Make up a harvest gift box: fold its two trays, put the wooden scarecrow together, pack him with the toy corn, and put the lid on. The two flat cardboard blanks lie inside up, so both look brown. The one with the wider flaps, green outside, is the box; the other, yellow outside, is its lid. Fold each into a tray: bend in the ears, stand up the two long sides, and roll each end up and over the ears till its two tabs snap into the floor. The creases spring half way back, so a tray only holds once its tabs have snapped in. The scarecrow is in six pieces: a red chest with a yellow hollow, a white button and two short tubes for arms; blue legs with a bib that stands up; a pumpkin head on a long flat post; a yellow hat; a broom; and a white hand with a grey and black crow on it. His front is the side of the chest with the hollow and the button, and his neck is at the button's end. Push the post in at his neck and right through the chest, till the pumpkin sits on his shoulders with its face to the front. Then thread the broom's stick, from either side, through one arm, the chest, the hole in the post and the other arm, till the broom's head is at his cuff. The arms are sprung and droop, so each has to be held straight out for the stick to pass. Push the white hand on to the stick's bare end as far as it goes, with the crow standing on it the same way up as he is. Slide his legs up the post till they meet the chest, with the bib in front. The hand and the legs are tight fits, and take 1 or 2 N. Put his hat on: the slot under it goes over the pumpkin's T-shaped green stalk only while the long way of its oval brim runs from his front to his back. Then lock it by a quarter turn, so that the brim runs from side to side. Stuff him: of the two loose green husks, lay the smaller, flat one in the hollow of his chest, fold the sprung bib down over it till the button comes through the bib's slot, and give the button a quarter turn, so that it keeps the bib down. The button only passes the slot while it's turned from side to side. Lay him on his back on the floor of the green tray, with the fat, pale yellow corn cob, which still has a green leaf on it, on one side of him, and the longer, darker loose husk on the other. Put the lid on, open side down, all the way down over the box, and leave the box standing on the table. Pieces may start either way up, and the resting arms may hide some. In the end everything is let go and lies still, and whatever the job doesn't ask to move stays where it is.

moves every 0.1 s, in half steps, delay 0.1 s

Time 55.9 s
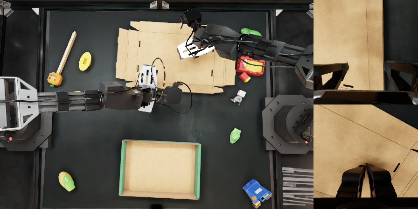C586 R535710311499600509408502462000 L496708286522593530509467594056

R526534480492500490500 L504492545456492496500
R524532480492500490500 L506504536456492498500
R524532480492500490500 L503510527455492500500
R526534480492500490500 L504510523455494500500
R524532480492500490500 L502508523459494501500
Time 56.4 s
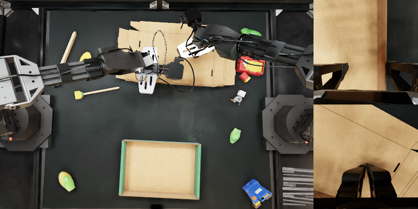C586 R535710311499600509408502462000 L497709290520598498506501600056

R524532480492500490500 L502508521462496499500
R524532480492500490500 L501508518476496498500
R524534480492500490500 L501508518491496496500
R522532480492500490500 L497514518498498500500
R524534480492500490500 L493520517
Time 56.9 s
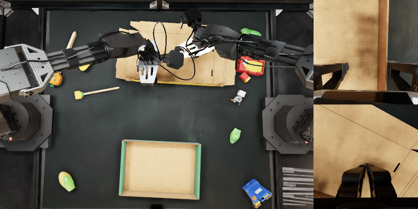C586 R535710311499600509408502462000 L497711291520596482504517598056

R524534480492500490500 L493520517
R524534480492500490500 L487526514500500502500
R524534480492500490500 L485530514499500504500
R526534480492500490500 L482534511499500506500
R526534480492500490500 L480536511499500506500
R524534480492500490500 L480536509499500508500
R524534480492502490500 L480536509499500508500
R524534478492500490500 L480536511499500506500
R524534478492500490500 L480534509499500506500
R524534478492500490500 L480536509499500508500
R524532480492500490500 L480536509499500506500
R526532480492500490500 L480536509499500506500
R524534478492500490500 L480536509499500508500
R533514498495500495500 L480534511499500506500
R541490522500500500500 L480536509499500506500
R541490522 L480536511499500506500
R555480500500490500500 L480534509499500506500
R560468470502474500500 L480534509499500506500
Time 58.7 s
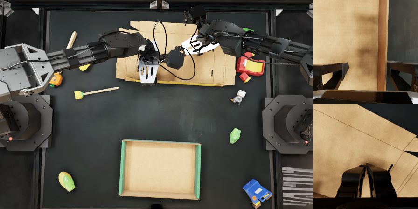C586 R541710314500600508408503461000 L497711291520596482504517598056

R549464462503472505500 L480534509499500506500
R545466453503468505500 L480534509499500506500
R547468443503464505500 L480534509499500506500
R539472442503458505500 L480534509499500506500
R529480442503456507500 L480534509499500506500
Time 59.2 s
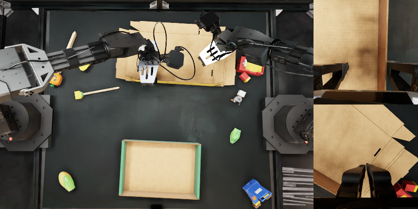C586 R551702305494599510421502438000 L497711291520596482504517598056

R519488440503456507500 L480534509499500506500
R515490440503456505500 L480534509499500506500
R513492437503456505500 L480534509499500506500
R515496438501456504500 L480534509499500506500
R513496439501456504500 L480534509499500506500
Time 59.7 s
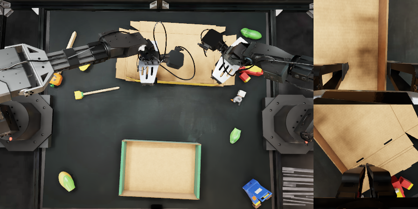C586 R554699294486599510447501415000 L497711291520596482504517598056

R515496440501456504500 L480534509499500506500
R515496438501456504500 L480534509499500506500
R515498438501456504500 L480534509499500506500
R515498438501456504500 L480534509499500506500
R517498438501456504500 L480534509499500506500
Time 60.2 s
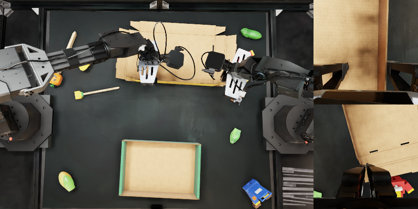C586 R556697283479597507478503402000 L497711291520596482504517598056

R515520450500466502500 L480534509499500506500
R513542464500478500500 L480534509499500506500
R510554490498490500500 L480534509499500506500
R509558508496494497500 L480534509499500506500
R501540529 L480534509499500506500
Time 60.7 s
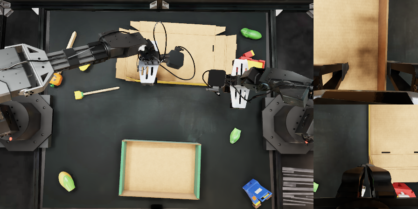C586 R556702279475597505496505400000 L497711291520596482504517598056

R494524544497502495500 L480534509499500506500
R494486544496496499500 L480534509499500506500
R499454538495492503500 L480534509499500506500
R504460521495494503500 L482532511499500506500
R500474536494484511500 L480534509499500506500
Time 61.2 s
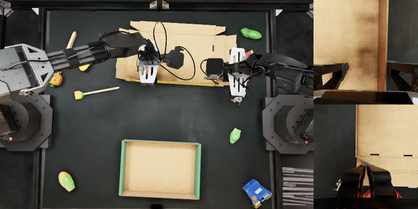C586 R556699288475597503499503400000 L497711291520596482504517598056

R494488554491472519500 L480534509499500506500
R496496577488472522500 L480534509499500506500
R494496578486472522500 L480534509499500506500
R493498574486470522500 L480534509499500506500
R493496572484468523500 L480534509499500506500
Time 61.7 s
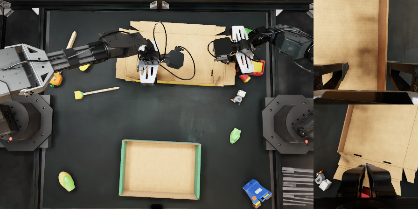C586 R555697304462592490525500403000 L497711291520596482504517598056

R491496572484468523500 L480532509499500506500
R493496574486466524500 L480534509499500506500
R491494574486466524500 L482532509499500506500
R491492574485466526500 L480534509499500506500
R491492574487464526500 L480534509499500506500
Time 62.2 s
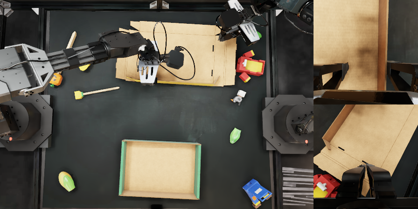C586 R554696322453583471551498414000 L497711291520596482504517598056

R491490574487464526500 L480534509499500506500
R492492543491478517500 L480534509499500506500
R495490540491480517500 L480534509499500506500
R493492541491476517500 L480534509499500506500
R495492542491476517500 L480534509499500506500
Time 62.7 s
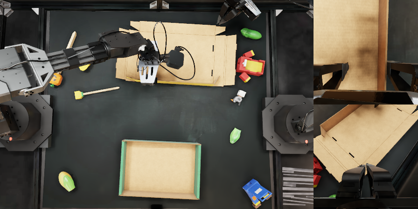C586 R553696335451575455568501426000 L497711291520596482504517598056

R497504528494484513500 L480532509499500506500
R496514513496490509500 L482532511499500506500
R495518505497494508500 L480532509499500506500
R493514503497496506500 L480534509499500506500
R495510503497496506500 L480536509497500508500
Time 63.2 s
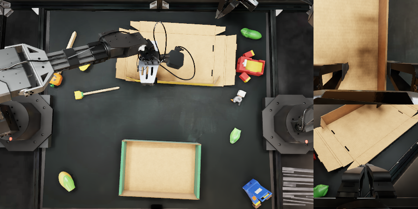C586 R553700340451571450573502432000 L497711291520596482504517598056

R496508501499498506500 L480534509499500506500
R498506502499498506500 L478534508499500508500
R496506501499498506500 L480534509499500506500
R496504501497498506500 L480534509499500506500
L480534509499500506500
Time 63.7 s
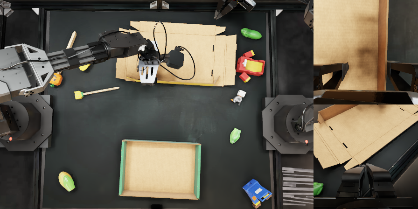C586 R553703341451570449574503433000 L497711291520596482504517598056

R496494497 L480534509499500506500
R496492497 L480534509499500506500
R497490495 L480534509499500506500
R497492495 L480534509499500506500
R499492496 L480534509499500506500
R499492496 L480534509499500506500
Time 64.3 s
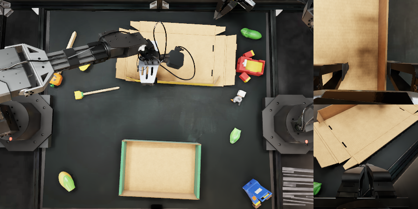C586 R553703341450570448574503433000 L497711291520596482504517598056

R498494498 L482532509499500506500
R498496498 L480534509499500506500
L480534509499500506500
L480534509499500506500
R502526490502496500500 L480534509499500506500
R501554484502494500500 L480534509499500506500
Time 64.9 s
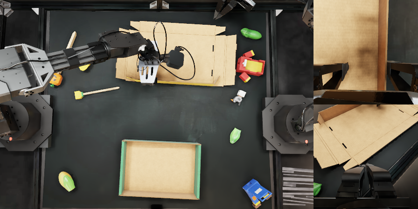C586 R553704341450569448575504434000 L497711291520596482504517598056

R500550486 L480534509499500506500
R498534475497500493500 L482532509499500506500
R496518467497502491500 L480534509499500506500
R495506469497502495500 L480534509499500506500
R494494477 L480534509499500506500
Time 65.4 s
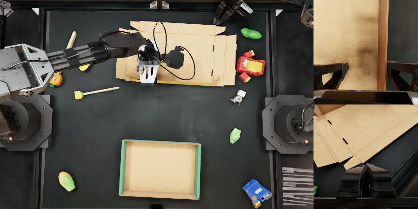C586 R554710338451570449574503433000 L497711291520596482504517598056

R492476466498494500500 L480534509499500506500
R487460457498488500500 L480534509499500506500
R505470458498494500500 L480534509499500506500
R520488465498500500500 L482532509499500506500
R520494469502506500500 L480534509499500506500
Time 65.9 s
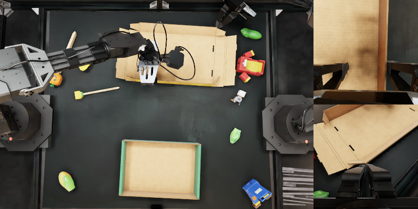C586 R555706332451570447575502434000 L497711291520596483505517598055

R517492473506508501500 L480534509499500506500
R510488477506502503500 L480534509497500506500
R508490479503494507500 L480532509499500506500
R499480482503496505500 L480534509499500506500
R495468483504502501500 L480532509499500506500
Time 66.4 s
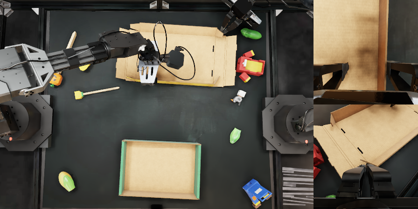C586 R558705327449569449574506433000 L497711291520596483505517598055

R509466494 L480534509497500506500
R524470502 L480534509499500506500
R545474508 L480534509499500508500
R561472513497500495500 L480534509499500508500
R553482511497516493540 L478534508497500508500
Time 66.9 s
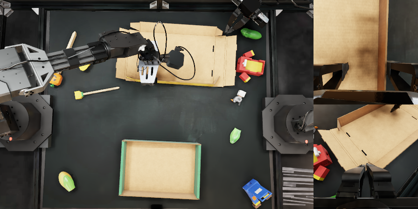C586 R564698327449570450574506433000 L497711291520596483505517598055

R537494509497528491540 L478536508499500506500
R526502503498538489540 L478534508499500506500
R534506504496544489538 L480534509499500506500
R545510508496548489524 L480534509499500506500
R555512512494552491511 L480534509499500506500
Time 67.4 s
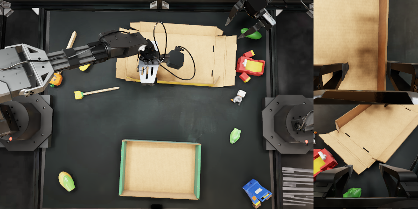C586 R567698326444573460558500419066 L497711291520596483505517598055

R556512516495552491500 L480534509499500506500
R541508509496548489500 L480534509499500506500
R526508501495540491500 L480534509499500506500
R517508497495532493500 L480534509499500506500
R514508499497528493500 L480534509499500506500
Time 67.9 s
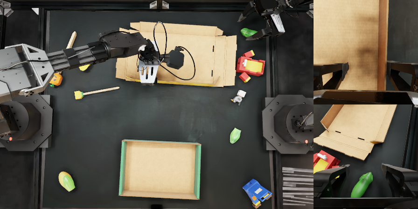C586 R576699328438576479527495404067 L497711291520596483505517598055

R516510499497528493500 L480534509499500506500
R516508499495528493500 L480534509499500506500
R519508497495528493500 L480534509499500506500
R513506498497518495500 L480534509499500506500
R507506497498508498500 L480532511499500506500
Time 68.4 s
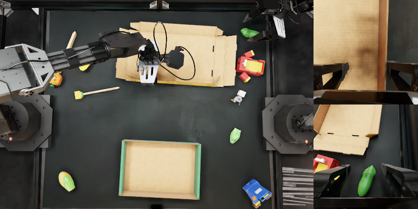C586 R579700328439578490508493401067 L497711291520596483505517598055

R503506496 L480534509499500506500
R502506498 L480534509499500506500
R502506498 L480534509499500506500
R502504498 L480534509499500506500
R502506498 L480534509499500506500
R500504498 L480534509499500506500
L480534509499500506500
L480532509499500506500
L480532509499500506500
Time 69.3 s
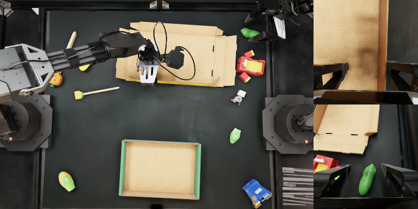C586 R579700328439578490507493401067 L497711291520596483505517598055

L480534509499500506500
L480534509499500506500
L480534509499500506500
L480534509499500506500
L480534509499500506500
L480534509499500506500
L480534509499500506500
R493520495 L480534509499500506500
R485538491500498502500 L480534509499500506500
R481542491499496504500 L480534509499500506500
R475538491499494504500 L480534509499500506500
R458522495500482512500 L480534509499500506500
R441510498500470522500 L480534509499500506500
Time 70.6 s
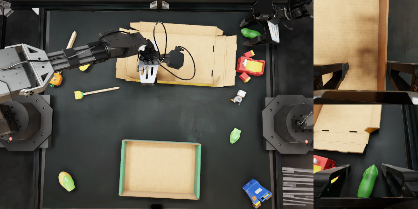C586 R576708326437577487510491401067 L497711291520596483505517598055

R434498505500460524500 L480534509499500506500
R436496507500456522500 L480534509499500506500
R438494505501452516500 L480534509499500506500
R440494504504450513500 L480534509499500506500
R445492500508450512500 L480534509499500506500
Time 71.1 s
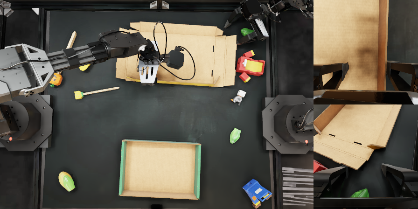C586 R564709327434567465542493409067 L497711291520596483505517598055

R450488495512450512500 L480532509499500506500
R462486485516452511500 L480534509499500506500
R469482478520454512500 L480534511499500506500
R476482473515472509500 L480534509499500506500
R475482469509486506500 L480534509497500506500
